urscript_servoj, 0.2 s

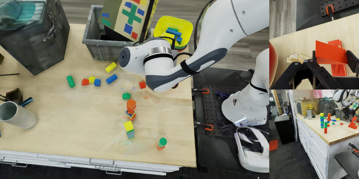R joints 7 10 -10 -126 -17 98 17, 367 -100 93, -61 -29 -74, 9 90 -43, 57. Camera 508 364 824, 4 -45 -89, -100 -8 0
servoj([0.1267, 0.1832, -0.1778, -2.2064, -0.3042, 1.7160, 0.3051])
rq_move(89)

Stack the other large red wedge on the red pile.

servoj([0.1440, 0.0450, -0.1815, -2.3578, -0.3644, 1.8511, 0.5388])
rq_move(207)
